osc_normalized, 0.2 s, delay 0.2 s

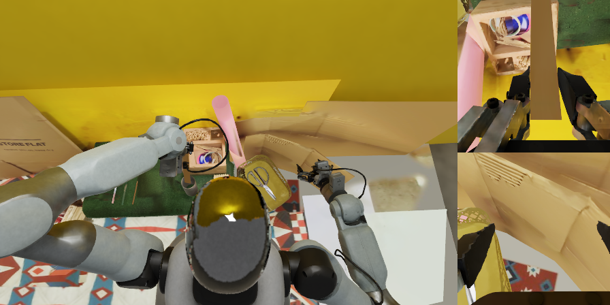R 416 -335 148, 77 21 -60, 27 -96 1, 92. L 374 159 339, 33 -1 -94, 5 100 1, 25. Camera -2 6 1232, 38 0 -92, 3 -100 2

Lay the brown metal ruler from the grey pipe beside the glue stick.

[0.000, 0.000, 0.000, 0.000, 0.000, 0.000, -1.00, -0.003, 0.083, 0.003, 0.000, 0.016, 0.060, 1.00]
